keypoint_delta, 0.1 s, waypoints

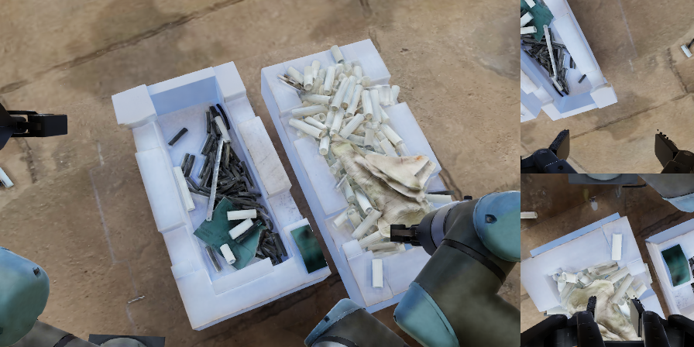R 272 758 172, 0 98 18, -100 -1 5, 38. L -339 579 307, 1 87 50, -100 -2 5, 88. Camera 1075, 0 93 36, 100 0 0

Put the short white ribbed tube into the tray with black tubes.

R483585482505502486496503486
